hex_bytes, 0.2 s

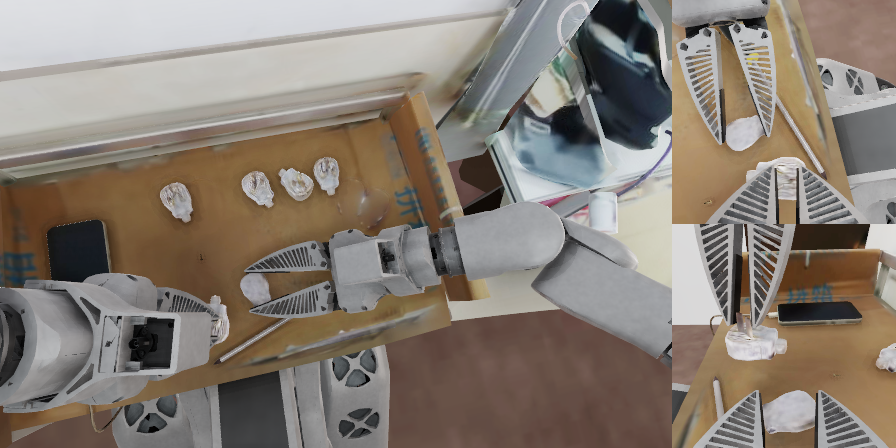R -21 541 32, -85 50 -14, -17 0 99, 44. L -80 487 -18, 36 93 1, 0 0 -100, 16. Camera 588, 15 96 23, 99 -15 0

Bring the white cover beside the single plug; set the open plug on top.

800800800800800800A9B8027FA802800800800E64
